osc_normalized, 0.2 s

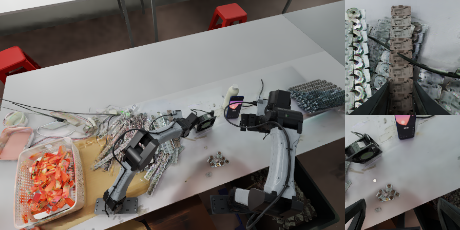R 275 -334 296, 42 0 -91, -10 -99 -4, 93. L 413 0 31, 57 27 -78, 21 -96 -18, 30. Camera -88 4 974, 53 0 -85, -1 -100 -1

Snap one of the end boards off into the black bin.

[0.000, 0.000, 0.000, 0.000, 0.000, 0.000, -0.87, -0.011, -0.002, 0.074, -0.029, -0.016, -0.002, 1.00]
